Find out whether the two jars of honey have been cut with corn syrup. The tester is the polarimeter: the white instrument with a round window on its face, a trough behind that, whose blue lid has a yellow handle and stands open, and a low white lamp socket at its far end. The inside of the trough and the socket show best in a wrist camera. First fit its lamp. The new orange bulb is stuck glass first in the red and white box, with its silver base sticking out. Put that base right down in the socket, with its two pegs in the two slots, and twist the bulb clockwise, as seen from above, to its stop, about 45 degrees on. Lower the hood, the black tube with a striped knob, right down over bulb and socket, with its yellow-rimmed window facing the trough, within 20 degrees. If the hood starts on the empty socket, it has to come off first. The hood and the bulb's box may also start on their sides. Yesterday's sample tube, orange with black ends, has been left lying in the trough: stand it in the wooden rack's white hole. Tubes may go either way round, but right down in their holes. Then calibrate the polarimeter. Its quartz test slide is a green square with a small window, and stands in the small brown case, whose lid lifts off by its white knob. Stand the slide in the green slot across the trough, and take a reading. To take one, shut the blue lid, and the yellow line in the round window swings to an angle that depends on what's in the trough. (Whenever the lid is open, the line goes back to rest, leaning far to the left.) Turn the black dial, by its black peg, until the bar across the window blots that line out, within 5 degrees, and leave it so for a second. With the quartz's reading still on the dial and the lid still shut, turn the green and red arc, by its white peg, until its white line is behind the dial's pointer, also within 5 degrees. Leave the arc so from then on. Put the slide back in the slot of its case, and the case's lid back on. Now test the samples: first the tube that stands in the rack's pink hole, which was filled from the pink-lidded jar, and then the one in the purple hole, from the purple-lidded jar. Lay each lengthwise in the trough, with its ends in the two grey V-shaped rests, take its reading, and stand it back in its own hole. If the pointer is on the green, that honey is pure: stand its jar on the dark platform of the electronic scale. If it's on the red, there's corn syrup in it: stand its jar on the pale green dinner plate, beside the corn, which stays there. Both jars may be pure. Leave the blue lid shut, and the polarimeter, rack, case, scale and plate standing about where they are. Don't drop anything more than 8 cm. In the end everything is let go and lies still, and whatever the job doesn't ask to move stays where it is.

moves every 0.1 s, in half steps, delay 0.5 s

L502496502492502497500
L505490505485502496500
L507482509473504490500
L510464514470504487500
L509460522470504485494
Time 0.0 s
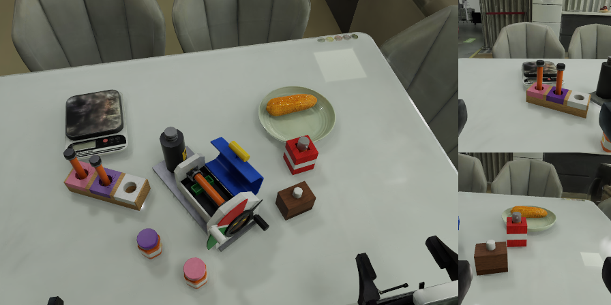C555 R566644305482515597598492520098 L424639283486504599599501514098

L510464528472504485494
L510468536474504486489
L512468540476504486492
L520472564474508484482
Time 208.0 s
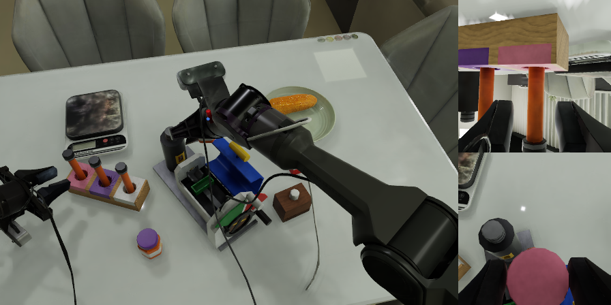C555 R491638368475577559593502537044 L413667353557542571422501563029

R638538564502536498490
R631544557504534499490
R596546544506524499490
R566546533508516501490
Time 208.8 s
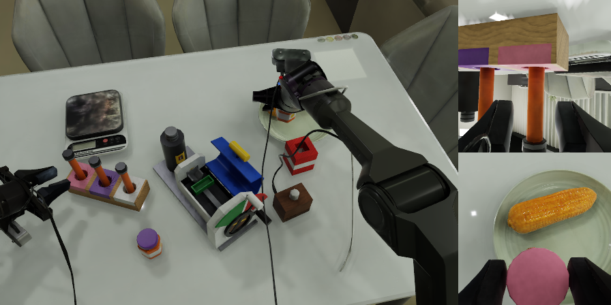C555 R535660396506583555600499492044 L413667353557542571422501563029

R496458510512496500490
R499458508512498500490
R499458508512498502490
R497458508510496502490
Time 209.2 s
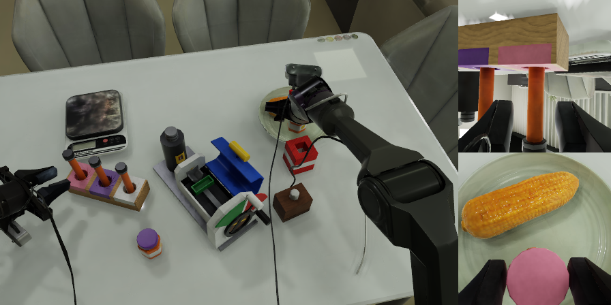C555 R542672398509584554599498486044 L413667353557542571422501563029

R497460506510496502490
R497464506508498501490
R497478504
R500492502
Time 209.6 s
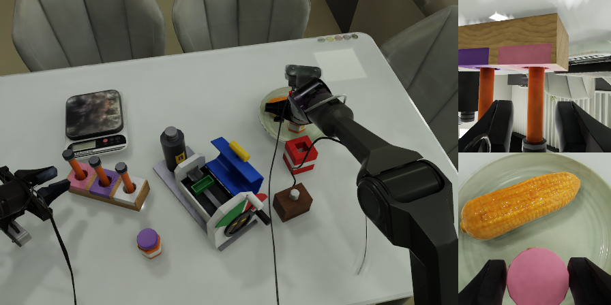C555 R542672398509584554599498486044 L413667353557542571422501563029

hold
hold
R500502500
R502504498
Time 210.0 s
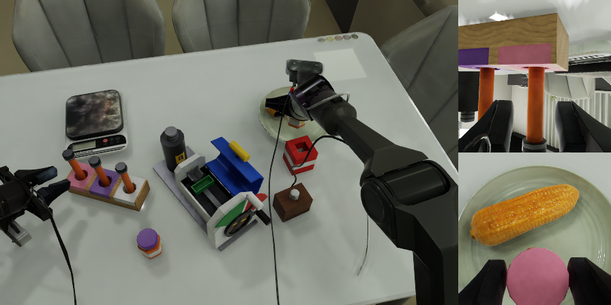C555 R541668399508582557599500487044 L413667353557542571422501563029

R500510498
R500516498
R500516500
R500520500
R500524498
R500528498
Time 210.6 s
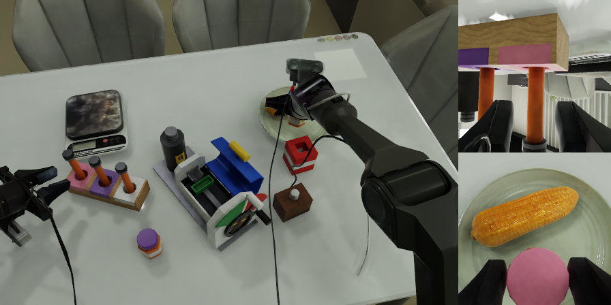C555 R541668399508581558599500487044 L413667353557542571422501563029

R500532498
R500534498
R500536498
R501536496
